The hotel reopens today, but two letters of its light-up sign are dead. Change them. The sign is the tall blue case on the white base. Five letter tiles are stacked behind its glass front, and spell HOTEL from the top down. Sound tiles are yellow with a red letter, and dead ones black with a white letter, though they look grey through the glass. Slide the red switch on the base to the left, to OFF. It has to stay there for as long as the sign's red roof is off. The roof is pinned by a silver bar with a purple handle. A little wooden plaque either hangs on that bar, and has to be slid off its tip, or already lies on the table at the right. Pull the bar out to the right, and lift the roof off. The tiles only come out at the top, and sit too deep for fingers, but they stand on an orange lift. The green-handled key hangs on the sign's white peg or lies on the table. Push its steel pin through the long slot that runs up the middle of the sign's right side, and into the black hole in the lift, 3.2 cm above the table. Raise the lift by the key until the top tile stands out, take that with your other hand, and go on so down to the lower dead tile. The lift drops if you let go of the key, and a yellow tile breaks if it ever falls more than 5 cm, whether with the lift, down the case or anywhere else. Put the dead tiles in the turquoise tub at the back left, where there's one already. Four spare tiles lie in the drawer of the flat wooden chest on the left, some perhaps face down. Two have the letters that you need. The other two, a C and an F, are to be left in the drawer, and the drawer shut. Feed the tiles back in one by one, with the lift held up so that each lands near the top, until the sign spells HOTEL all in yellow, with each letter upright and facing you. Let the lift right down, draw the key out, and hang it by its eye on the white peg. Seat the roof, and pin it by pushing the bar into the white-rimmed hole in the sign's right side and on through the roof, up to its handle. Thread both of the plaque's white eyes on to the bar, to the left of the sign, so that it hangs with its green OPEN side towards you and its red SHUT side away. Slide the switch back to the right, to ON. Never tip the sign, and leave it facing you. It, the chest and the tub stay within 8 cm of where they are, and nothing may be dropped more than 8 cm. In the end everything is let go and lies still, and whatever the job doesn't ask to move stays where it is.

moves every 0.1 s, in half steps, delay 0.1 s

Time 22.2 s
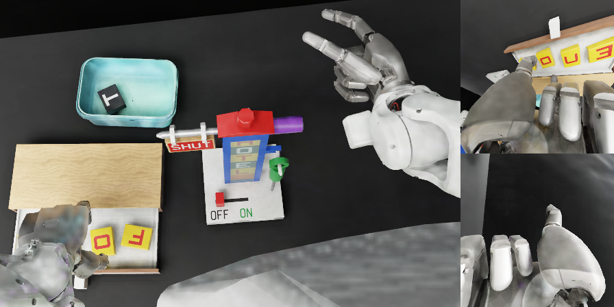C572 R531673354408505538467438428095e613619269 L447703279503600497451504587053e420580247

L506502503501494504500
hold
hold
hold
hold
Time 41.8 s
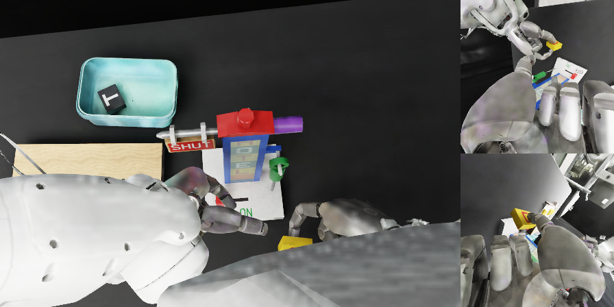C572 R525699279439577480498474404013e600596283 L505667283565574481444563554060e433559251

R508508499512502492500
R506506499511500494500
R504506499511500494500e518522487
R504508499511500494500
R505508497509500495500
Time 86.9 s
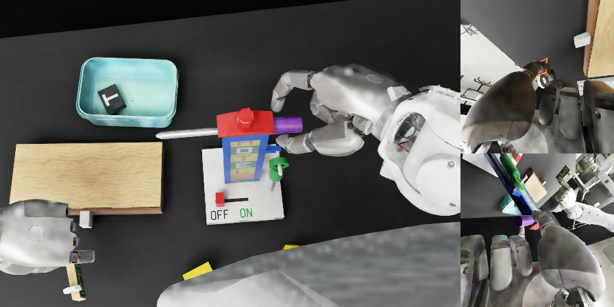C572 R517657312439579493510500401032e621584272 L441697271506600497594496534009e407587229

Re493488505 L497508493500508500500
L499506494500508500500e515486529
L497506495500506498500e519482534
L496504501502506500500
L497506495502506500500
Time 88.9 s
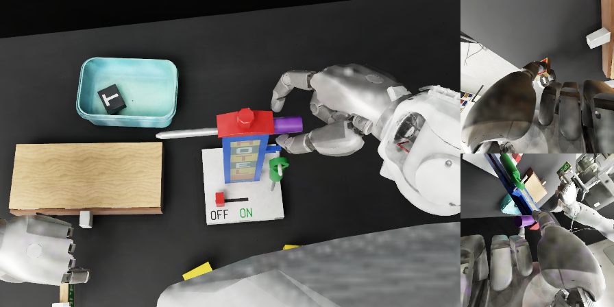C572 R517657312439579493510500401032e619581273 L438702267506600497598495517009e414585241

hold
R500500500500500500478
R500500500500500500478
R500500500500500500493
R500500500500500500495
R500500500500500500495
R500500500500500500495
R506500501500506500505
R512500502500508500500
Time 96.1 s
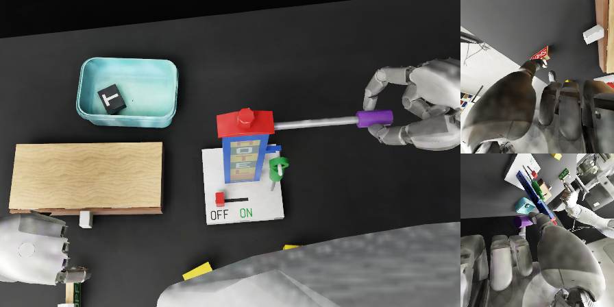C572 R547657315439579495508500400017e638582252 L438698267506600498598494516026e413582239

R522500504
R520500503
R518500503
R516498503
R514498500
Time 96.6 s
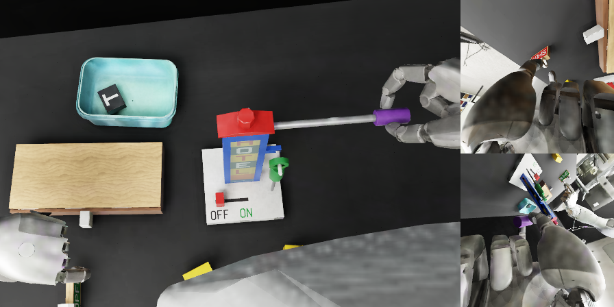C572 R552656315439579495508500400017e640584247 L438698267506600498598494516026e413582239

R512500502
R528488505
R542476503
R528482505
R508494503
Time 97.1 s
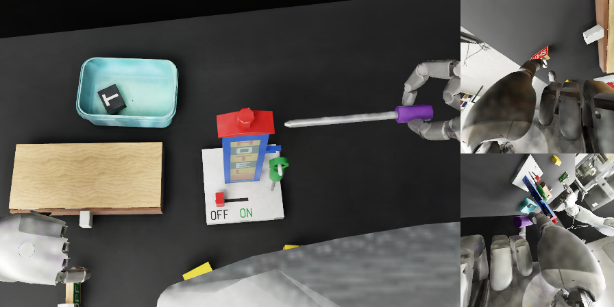C572 R559654316439579495508500400017e643586242 L438698267506600498598494516026e413582239

hold
hold
L509498506500496498500e498500498
L531494521503482494500e493504491
L556486542504466489500e489508484
L573474559501452480500e484512477
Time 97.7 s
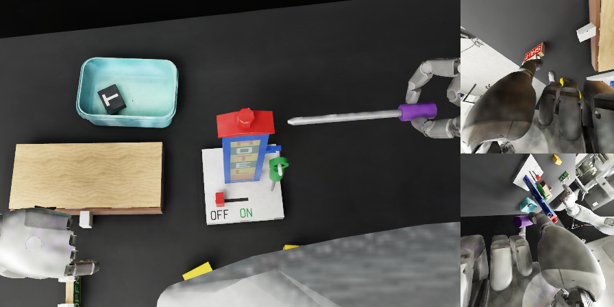C572 R559654316439579495508500400017e643586241 L447695274514599502593487534026e411583236

L583458573498442475500e481514470
L582442579495436473500e478514464
L573424582489434468500e476514459
L562410576482434464500e477514456
L550400565476438461500e477512454
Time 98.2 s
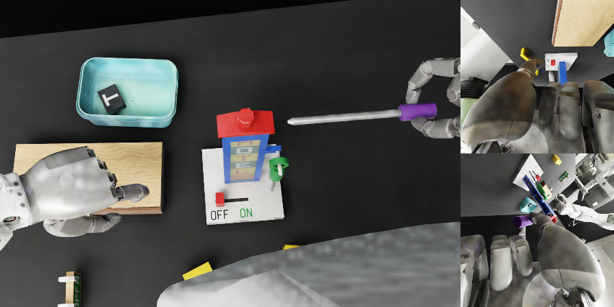C572 R559654316439579495508500400017e643586241 L466678294536593508556472578026e406586228

L538394551472448461500e480510452
L528392535472458463500e482508452
L521396520473468467500e483506455
L515406509475476469500e487504459
L512420502480484474500e491502468
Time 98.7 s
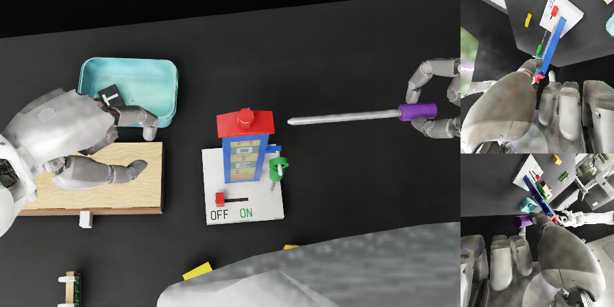C572 R559654316439579495508500400017e643586241 L474650302563577504515483598026e402588217

L509442497485490483500e494500475
L505466495491496490500e496500485
L501488496e499500494
hold
hold
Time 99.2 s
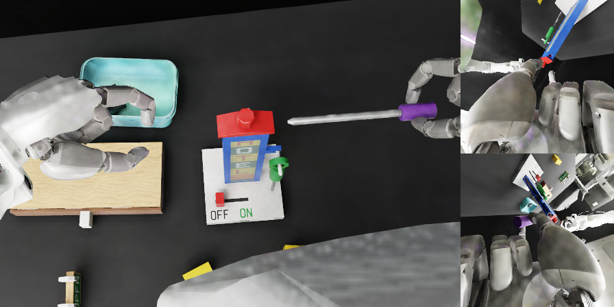C572 R559654316439579495508500400017e643586241 L475642302570572501509489599026e401589215

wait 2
L534498516499494494500e506506521
L606496544492480476500e523522569
L660500550482472462500e540540600
L635506529481478470500e539538580
L562506506490492488500e518518536
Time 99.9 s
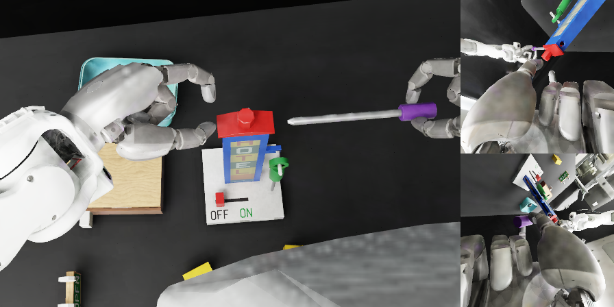C572 R559654316439579495508500400017e643586241 L500642311582557508491499600026e405593225

L512502500
hold
hold
hold
L506510501500500500511
L512520500500500500511
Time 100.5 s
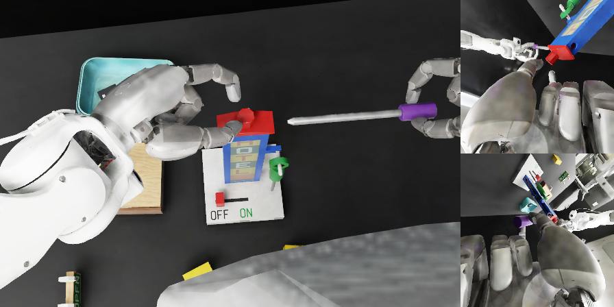C572 R559654316439579495508500400017e643586241 L502643311582556508490500600033e408596230

L511520498500500500506
L510518500
L512520500
L510516500
L504506499500502500475
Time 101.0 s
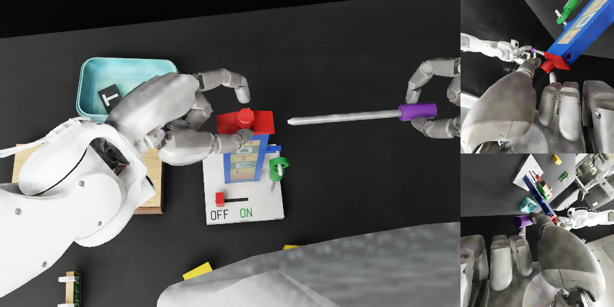C572 R559654316439579495508500400017e643586241 L504647311582556508490500600035e409598232

L500502500500500500475
L500502500500500500490
hold
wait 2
L500488500
L500474500
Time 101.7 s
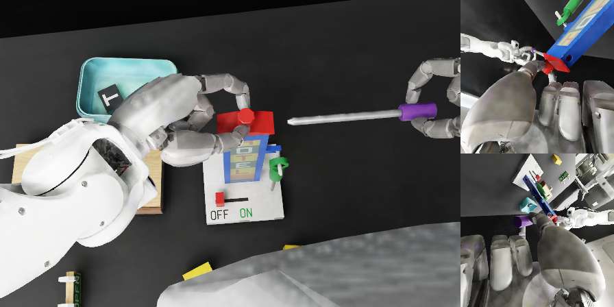C572 R559654316439579495508500400017e643586241 L504647311583556508490500600017e409597232

L500468500
L498470500
L498466500
L500464500
L500478502
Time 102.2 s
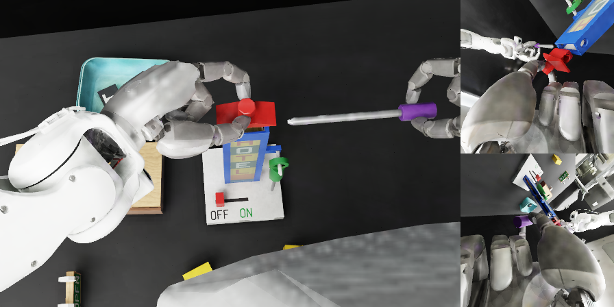C572 R559654316439579495508500400017e643586241 L504638311583556508490500600017e408595230

L500494500
hold
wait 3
R503508505498502500500e497498506
R513532516494504499500e490494525
R523562532492506497500e479492549
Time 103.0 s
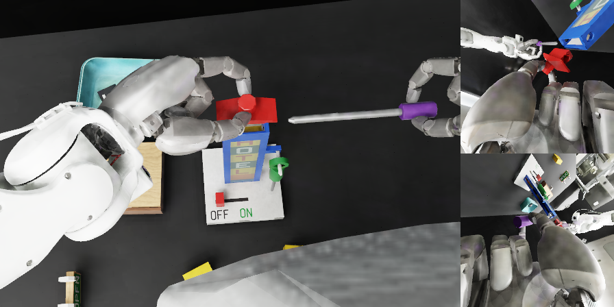C572 R561656318439579495506498400017e641586245 L504637311583556508490500600017e408594230

R527588543493508495500e466498569
R523606546493508495500e453510583
R513620545497508495500e440528589
R497626540501506496500e430548588
R483626530502502498500e424564576
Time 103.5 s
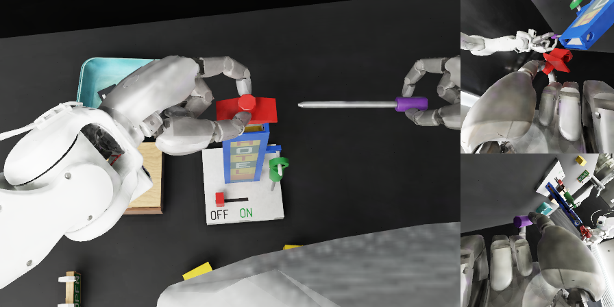C572 R566687332441581499497496400017e628593264 L504637311583556508490500600017e408594230

R469618517504500499500e425574558
R461602503504500501500e434572540
R462578496504500503500e447560523
R475546494e468538511
R489518496e487514504
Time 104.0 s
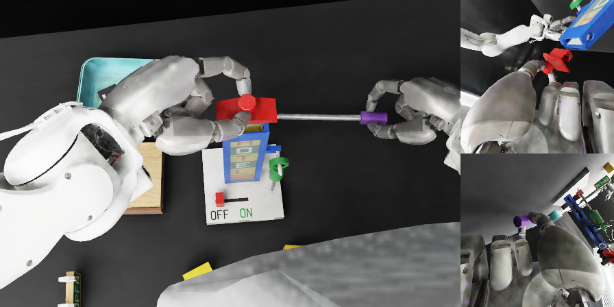C572 R558706334440580502496499400017e615605273 L504637311583556508490500600017e408594230

R498504500
hold
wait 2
R500512500502502500500
R502524500500504500500
R503530496498504500500
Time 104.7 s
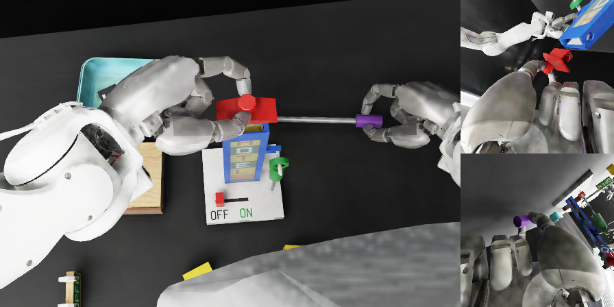C572 R559709334440580503495500400017e613608274 L504637311583556508490500600017e408594230

R500518498
R498516498
R500520500
R500518498
R498512498
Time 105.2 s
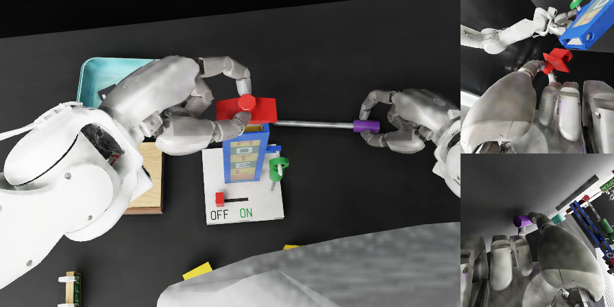C572 R559714334441580503494500400017e611612274 L504637311583556508490500600017e408594230

R498506500500500500522
R500502500500500500522
R500500500500500500512
hold
hold
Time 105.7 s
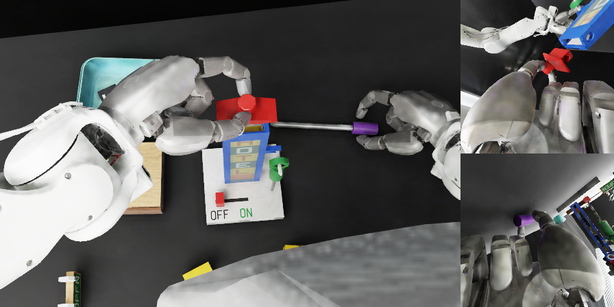C572 R559715334441580503494500400033e611611273 L504637311583556508490500600017e408594230

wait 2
R508476499
R514454500
R522446504
R520446501
R514468502
R506490503
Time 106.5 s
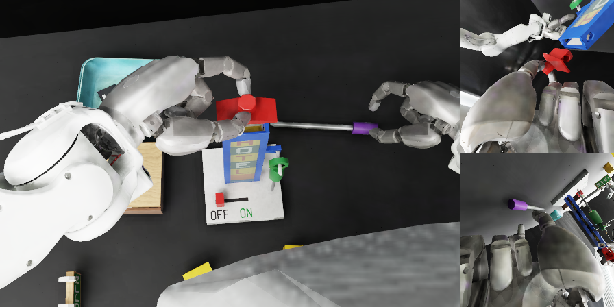C572 R562703334440580503494500400033e617603273 L504637311583556508490500600017e408594230

hold
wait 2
R493496491506492491500 L488500500
R487492484511484484500 L476498498
R484488487511484486500 L474498500500496500500
R484488485511484486500 L474498500
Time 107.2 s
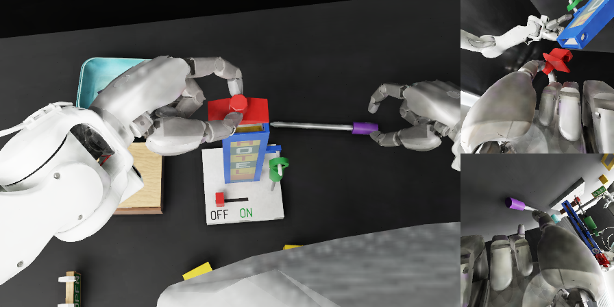C572 R560702331448585503503505400033e616599274 L501637310582556509490500599017e406593227

R483488483511482484500 L472498499
R482488485511484484500 L474498498
R484488485511484484500 L478498498500498500500
R485486481511482484500 L482498499
R485488483511484486500e500480502 L484498499
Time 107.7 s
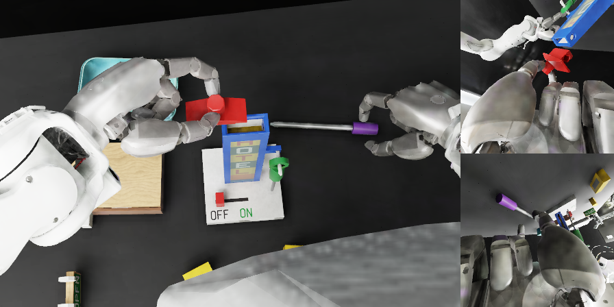C572 R556699325461592504520513403033e614592277 L495636310582556510488500599017e404592223

R485488483511484484500e502482500 L480500499500498500500
R489490480509482481500 L474502498500496500500
R489488482509482485500 L474504498
R487488482511484486500 L476504498500498500500
R485488479511482484500 L476502500
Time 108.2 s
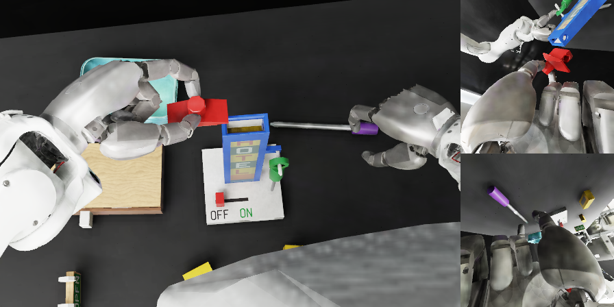C572 R553697320475596508538517409033e612586278 L489637309582556511486500599017e403592220

R487488482511484484500 L478502500500498500500
R489490482511484484500e493482503 L478508500500496500500
R485490479511482484500e493482503 L478514498
R489490482509484485500 L478514498500496500500
R487488482509482483500 L480512501
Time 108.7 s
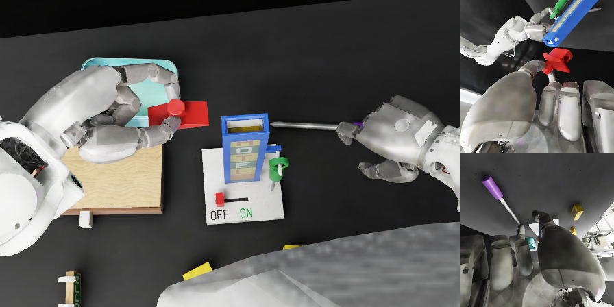C572 R550694314488598514554518418033e607580280 L483639309582556513484500599017e402592217

R487488480511482482500 L480512501500496500500
R487490482511484484500 L480510499
R487490482511482486500 L482516501
R485488479513480486500e496490499 L484522501500496500500
R485490481513482486500e507498497 L486520500
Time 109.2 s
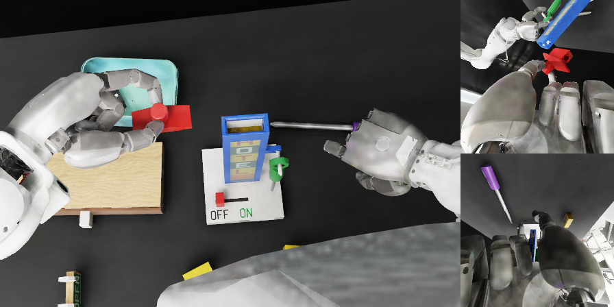C572 R546692309500597524570517431033e602575281 L478643309581556516481500598017e401592215

R487492482512484488500 L486520500
R485490481514482488500 L486520502500496500500
R485490483514482488500 L487518502
R485490483514482488500e515508494 L488522500500496500500
R481490482515480486500e525514494 L490526500
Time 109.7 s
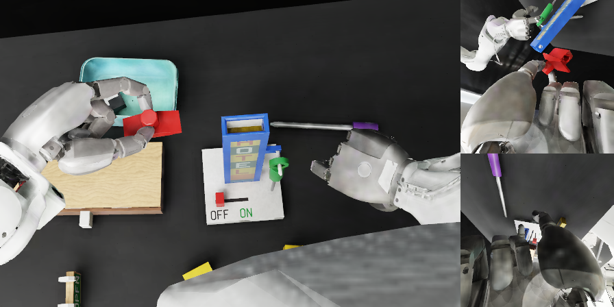C572 R542689304507592538584516448033e601574282 L474649309580557518478500598017e402594215

R487492484512484488500 L494524501
R482492485512484490500 L493522503502498500500
R480490484514482488500e504508501 L491526503502496500500
R478490484514482488500e511514498 L492526501
R482494487510484490500 L492524501500498498500
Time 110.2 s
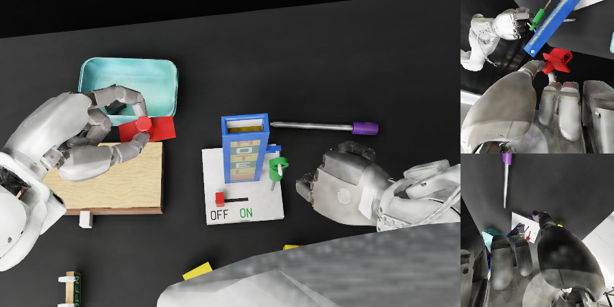C572 R538686300509586550592512462033e602576282 L472655310580557520476500597017e402596216

R480494488510484490500 L494522501
R482492489510486490500e495508503 L496524501500496500500
R483492491510486491500e504512501 L496526501
R487496492507488493500 L494528501
R485496493507490493500 L494526501500498500500
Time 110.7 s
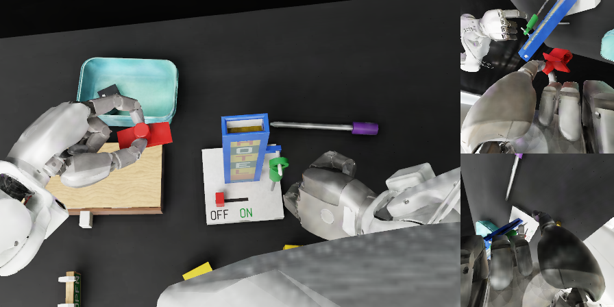C572 R533684297509580559597506476033e599577283 L470662310580556522474499596017e403599218

R483496493507490493500 L496526501500496500500
R483496495507490493500 L495528503
R483494495507488493500e489504504 L495528503500496500500
R487496496507492495500e498506502 L498520502
R489498496505494495500 L496520499
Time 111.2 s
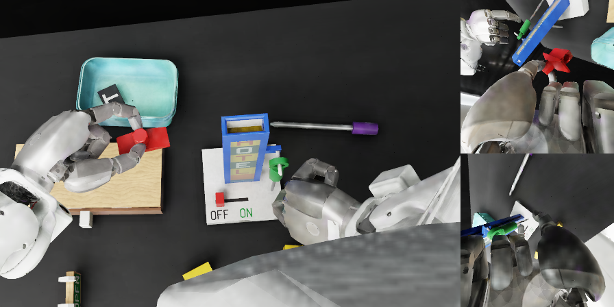C572 R529683296509576565599502484033e595577284 L469668311579557524471499596017e404601219

R485496495505492495500 L494524501500498498500
R483496495507490495500 L494528501
R482496497507490493500 L494528501500496500500
R482496497507490493500 L493526503
R484496497507490493500 L494526501
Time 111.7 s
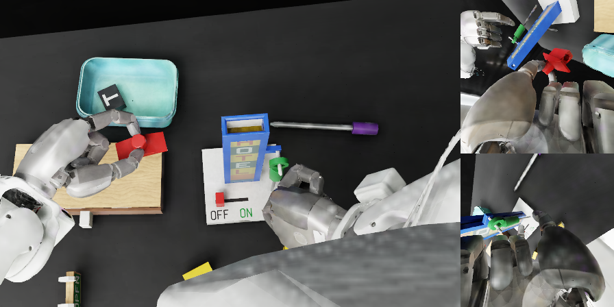C572 R524682296507571570600497493033e591576285 L466676311578556526469499595017e406604221

R490496498503494496500 L498516500
R492498499500496498500 L498512502500498500500
R494498499502496498500 L496514501
R490498498505494497500 L496518501500498500500
R486496498505494495500e469490503 L494518501
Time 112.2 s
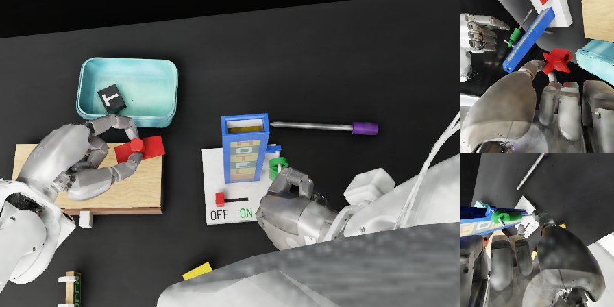C572 R522681295505569572600495497033e587575285 L465679311578556527467500595017e407606222

R486496498505492495500e465488502 L494516501500498500500
R486496498505492495500 L494514501
R488498498505494495500 L496512501500498500500
R490498498505496497500 L496512501
R492498499505496497500 L496510501500498498500
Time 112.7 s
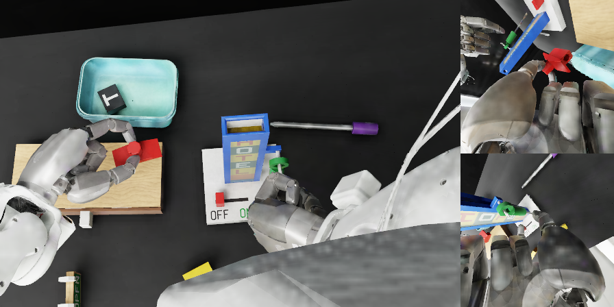C572 R519681295504565576600491502033e581574286 L464683311577557528466500594017e408608223

R492498499503496496500 L496508501
R494498499 L498506500
L498506500e501512492
Re486492500 L498506502502498500500e502512490
Re486492500 L496510497
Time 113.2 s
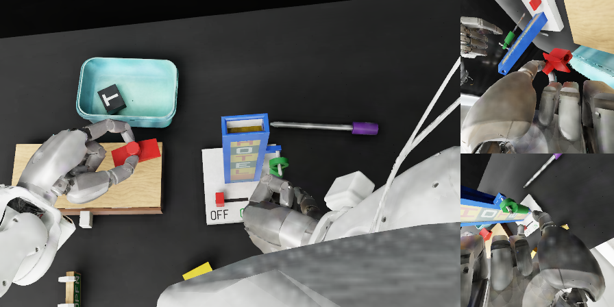C572 R518680295504564577599489504033e579573286 L463685311578556529465500594017e408610222

L496506499
L498506502
L498506502
L498506500500498500500
L498506500
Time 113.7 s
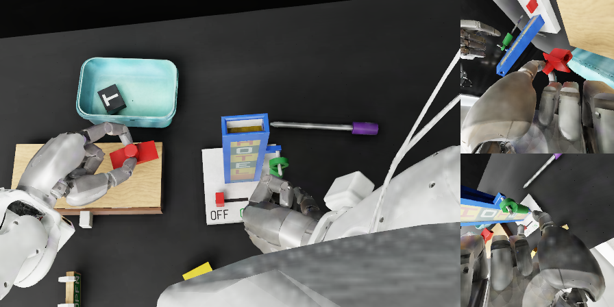C572 R518680294504564577599489504033e578572286 L462687311577556530464499593017e409611222

L498506502
L498506502
L498506500
L498506500
L498504502e502512490
